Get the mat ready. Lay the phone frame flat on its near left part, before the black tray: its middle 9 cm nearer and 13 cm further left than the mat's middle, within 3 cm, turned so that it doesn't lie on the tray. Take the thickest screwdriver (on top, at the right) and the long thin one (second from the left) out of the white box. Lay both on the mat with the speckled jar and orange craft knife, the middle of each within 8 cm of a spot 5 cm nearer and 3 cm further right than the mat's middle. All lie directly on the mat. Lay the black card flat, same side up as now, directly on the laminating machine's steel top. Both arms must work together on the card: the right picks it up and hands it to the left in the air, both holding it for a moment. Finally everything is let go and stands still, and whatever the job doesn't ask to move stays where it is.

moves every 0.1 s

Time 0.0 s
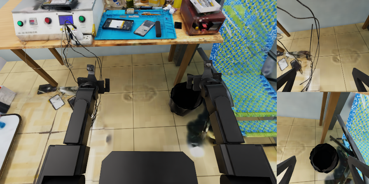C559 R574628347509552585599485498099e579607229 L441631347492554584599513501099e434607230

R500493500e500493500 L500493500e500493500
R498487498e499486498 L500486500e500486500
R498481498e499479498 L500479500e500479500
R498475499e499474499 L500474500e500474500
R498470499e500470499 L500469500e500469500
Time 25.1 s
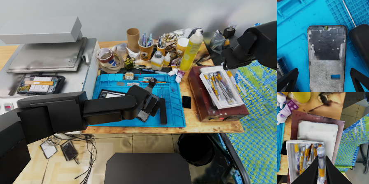C559 R588597334511597524597484519013e634537267 L506634312514596524585501447092e427575288

L502513495
L502510494
L502508493
L503506493
L503506494
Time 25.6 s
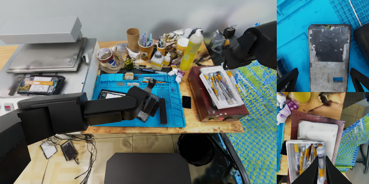C559 R588597334511597524597484519013e634537267 L505636312513596524585502447092e427576287

L502506494
L503504495
L504501497
L504499498
L502500498
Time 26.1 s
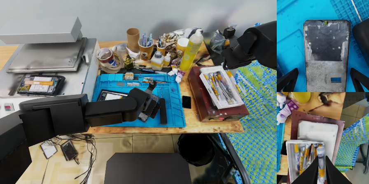C559 R588597334511597524597484519013e634537267 L506638311513597523585501447092e428577286

hold
hold
hold
hold
L500499500500500500460
L500499500500500500460
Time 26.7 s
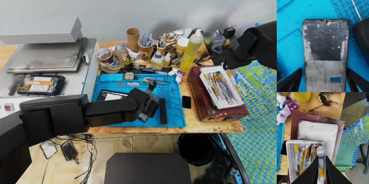C559 R588597334511597524597484519013e634537267 L506638310513597522585500447074e428577286

L500499500500500500460
L500499501500500500460
L500499500500500500460
L500499500500500500460
L500496501
L500492501
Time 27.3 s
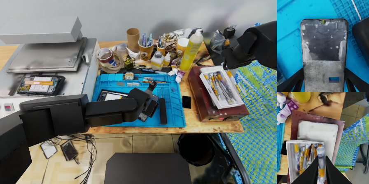C559 R588597334511597524597484519013e634537267 L506638310513597522585500447070e428577287

L500485501
L500480502
L501472506
L501468508503501499490
L501477508504501499490
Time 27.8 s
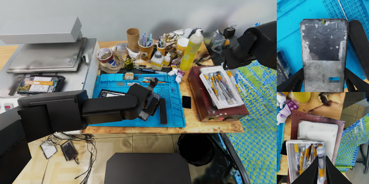C559 R588597334511597524597484519013e634537267 L507630309514597520585499447070e428575289

L499488507503500499490
L496495505
L496496505
L496496504
L496496504
L496496504
L497496504
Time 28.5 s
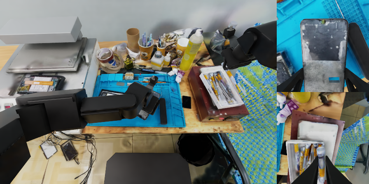C559 R588597334511597524597484519013e634537268 L506628310514597521585499447070e426573289

L499497503
L500498501
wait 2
R474501495499500501490 L478499493500511500490
R449502491497501502490 L455498485500523500490
R424504491497497504490 L434499482500524502490
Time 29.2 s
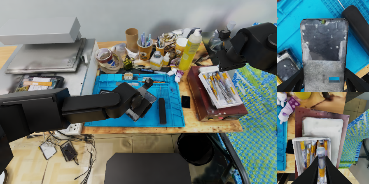C559 R576599333512597520598485515013e627541275 L493629307519596519572499430070e412568285

R418505492497495505490e457511546 L437498481501524502490
R426511493497496504490e455508544 L445497478500523501490
R434516495497498502490 L445498478499522501490
R435526497496499503490 L450500484499524501490e462466476
R436532500496499502490 L455501489500525502490e472470481
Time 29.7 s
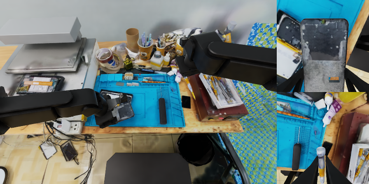C559 R542605331504599516598493517013e605548294 L468627296527596507530499405070e387549275

R440535499496501502490e444520525 L470503498501526502490
R440539496495501502490e443519520 L478502505501528502490
R441535498495500501490 L484507505500528502490
R440533500495502502490 L485511504500526502490
R444538495493502502490 L489518506500514502490
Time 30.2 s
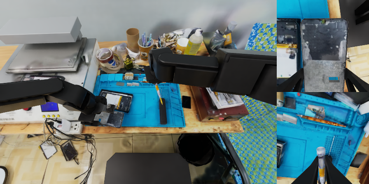C559 R516619331501599511599497516013e582556301 L460628296526596496480501402070e386540276

R448538496494502502490 L497523507
R466535500496503501490 L500523503
R480533499496502501490e474515495 L501521498e507516501
R494528498497502500490e487510495 L502519494e505515500
R499522500 L504515495
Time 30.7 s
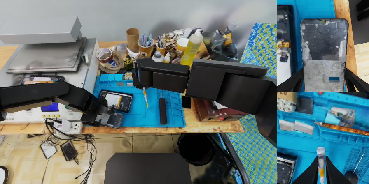C559 R505632334499600508599500513013e568563300 L458636297525597495478501402070e389544278

R495518495 L504508499
R493516492 L504506498
R493511493 L504505497
R494507493 L504505497
R493505493 L504503498
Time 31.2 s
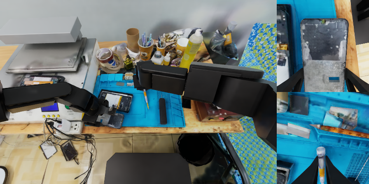C559 R506635334500600508599499513013e567565299 L459637297525597495478500402070e389545278

R492505493 L502502500
R492505493
R492505492
R495503494
R498501497
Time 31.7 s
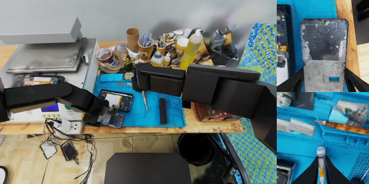C559 R504637332500600506599500514013e566566299 L459637297525597495478500402070e390545278

hold
hold
R499500500500500500514 L500499500500500500514
R499499500500500500512 L500499500500500500508
R499499500500500500510 L500499500500500500507
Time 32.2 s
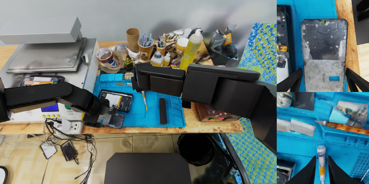C559 R504637332500600506599500513023e566566299 L459637297525597495478500402076e390545278

R500499500
R500491500 L500491499
R500483500 L500483499
R512469501501500501485 L501467507500499499492
R526459504502500500485 L500455518501499499492
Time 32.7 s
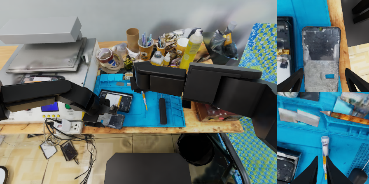C559 R503631329498600503599501513009e569564299 L461631297525596491478497402071e390544280

R549457508504501500494 L500465546504497500495
R562462506504502499500 L503481560503496500500
R565466499502502499500 L506495569502494501500
R561464499503502500500 L510496573502494501500
R560462499503502500500 L514496571502494501500e535504531
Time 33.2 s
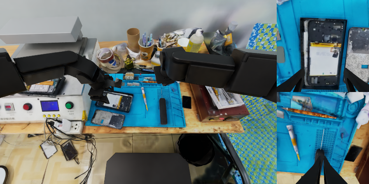C559 R530615328499600505600500509005e594553297 L466625323526596494482498402069e400540291

R561461498503503500500e557459486 L518497569502493501500e540505531
R562463500503503500500e556457482 L527498564502492500500
R564464502504502499500 L529497561501493501500
R566474499502503499500 L526496554501495501500
R568479501502503499500 L520497550502495501500
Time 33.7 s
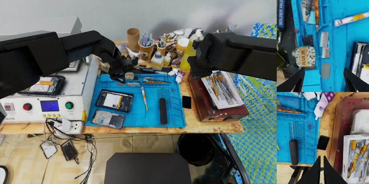C559 R559603326499600507600500506005e619539286 L483625349528596496490499401069e423542305

R562487504502504500500 L509502537502495502500
R556495505502505500500 L502506528501495503500
R535508502501504499500e516491483 L496508515501498502500
R521519499499504499500e506499493 L495508509
R510520496 L494503504
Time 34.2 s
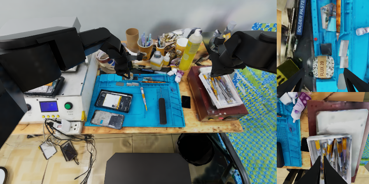C559 R573605330498599511600501504005e627535278 L483630358528596499495500400069e433544309

R508516497 L495501503
R506509497 L497500501
R504504497 L498499501
R503502498 L497499501
R503502498 L498499501
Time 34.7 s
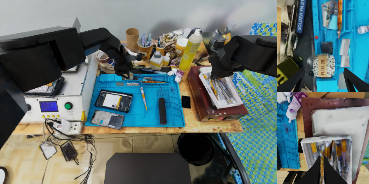C559 R574607330499599511600501503005e627537277 L483630358527596499495500400069e433544309

R503502498 L498499501
R503502497 L499499501
R503501498
R502500499 L499498501
R502500499 L499498501
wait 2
L500498501
hold
R500502499 L499502501
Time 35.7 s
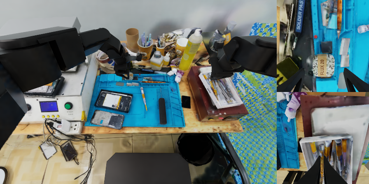C559 R574608329499600510600501503005e627537277 L482631358527596499495500400069e434544309

R498505498 L498506501
R499507497 L497511501
R499506498 L499514499
R500503500 L502514498
L501515496
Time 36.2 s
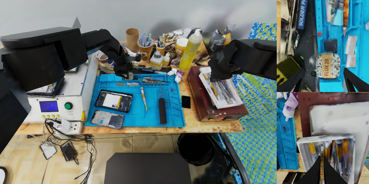C559 R575610329499600510600501503005e627538277 L481633360527596501495502400069e436544309

L501515494
L500514493
L501510494
L501508495
L502507495
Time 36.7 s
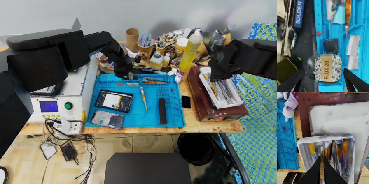C559 R575610329499600510600500503005e627538277 L481636360527596500495502400069e438545309

L502507494
L502507494
L503506494
L502505495
L501502498
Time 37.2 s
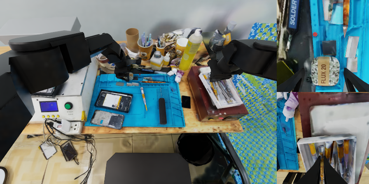C559 R574610329499600510600501503005e627538277 L482637359527596499495501400069e438546309

hold
hold
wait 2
R501499500500500500517 L500500500500500501460
R501499500500500499517 L500500500500500500460
R502500500500500499510 L501500499499500500460
